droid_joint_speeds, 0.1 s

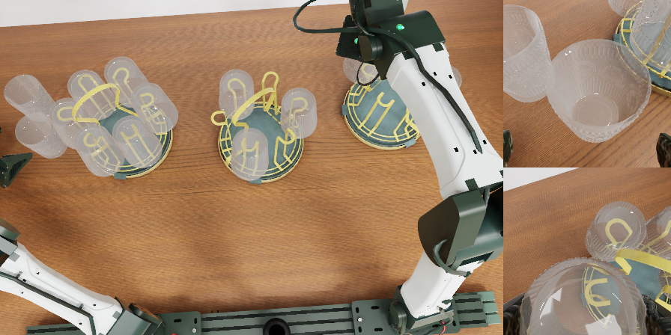R joints 12 109 107 -56 20 27, 474 -204 255, 57 -24 -78, -37 -93 2, 68. L joints 52 139 115 -68 54 95, 390 529 99, 63 -52 -58, -65 -76 -3, 93. Camera 15 32 903, 34 0 -94, -6 -100 -2

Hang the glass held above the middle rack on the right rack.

[-0.08, 0.03, -0.30, 0.30, -0.13, 0.00, 0.71, -0.10, -0.03, -0.20, 0.28, -0.01, -0.20, 0.00]
